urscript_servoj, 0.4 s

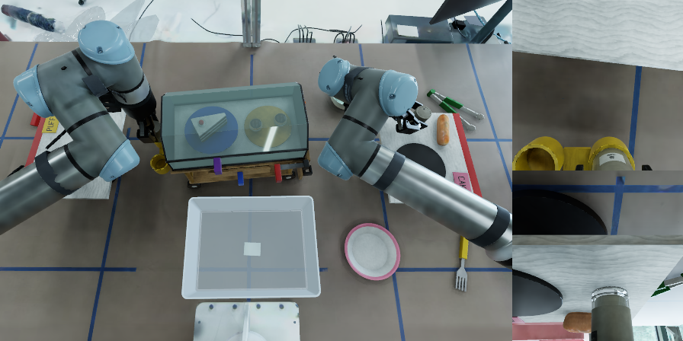R joints 43 -50 84 -133 81 -41, 561 -467 168, -4 -86 -50, 100 -5 0, 58. L joints -47 -127 -92 -84 -119 -147, 552 241 140, -1 7 -100, 100 8 0, 55. Camera 177 -26 811, 35 -1 -94, -2 -100 0
servoj([0.7554, -0.8699, 1.4621, -2.3170, 1.4191, -0.7094]) # right
rq_move(87) # right
servoj([-0.8249, -2.2100, -1.6016, -1.4610, -2.0735, -2.5726]) # left
rq_move(96) # left

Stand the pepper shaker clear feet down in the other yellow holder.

servoj([0.8444, -0.9861, 1.6314, -2.1313, 1.6372, -0.8002]) # right
rq_move(86) # right
servoj([-0.8470, -2.2205, -1.6503, -1.3937, -2.0848, -2.5517]) # left
rq_move(98) # left
